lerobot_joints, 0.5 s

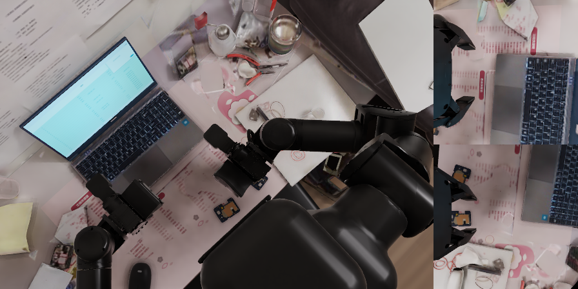R joints 7 -37 35 -117 -104 51 -79, 222 -145 50, 9 0 -100, 9 -100 0, 66. L joints -17 37 -47 -96 120 47 79, 322 150 43, 2 0 -100, 3 -100 0, 105. Camera 164 0 1205, 13 -12 -98, -70 -72 0
{"right_j1.pos": 7.3, "right_j2.pos": -37.4, "right_j3.pos": 34.9, "right_j4.pos": -117.0, "right_j5.pos": -104.3, "right_j6.pos": 51.2, "right_j7.pos": -79.4, "right_grip.pos": 63, "left_j1.pos": -17.3, "left_j2.pos": 37.0, "left_j3.pos": -47.1, "left_j4.pos": -96.1, "left_j5.pos": 120.1, "left_j6.pos": 46.6, "left_j7.pos": 79.4, "left_grip.pos": 100}

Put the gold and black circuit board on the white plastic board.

{"right_j1.pos": 17.3, "right_j2.pos": -46.4, "right_j3.pos": 35.6, "right_j4.pos": -127.4, "right_j5.pos": -99.3, "right_j6.pos": 46.6, "right_j7.pos": -74.6, "right_grip.pos": 65, "left_j1.pos": -18.1, "left_j2.pos": 45.5, "left_j3.pos": -49.0, "left_j4.pos": -101.3, "left_j5.pos": 124.1, "left_j6.pos": 45.2, "left_j7.pos": 76.8, "left_grip.pos": 100}
